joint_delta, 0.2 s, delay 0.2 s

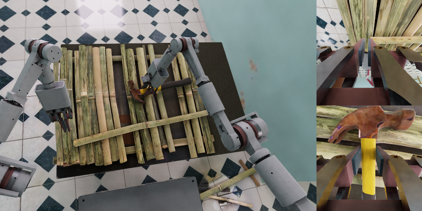R joints 161 -102 -96 -22 15 93 -86, 635 -52 50, -5 22 -97, 98 18 -1, 25. L joints -133 -87 124 -69 -48 128 -48, 480 277 101, -51 -6 -86, 11 -99 0, 6. Camera 256 90 873, 34 -21 -92, -15 -97 17

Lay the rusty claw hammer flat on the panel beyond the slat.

R495501499488499501499527 L500500500500500500500501
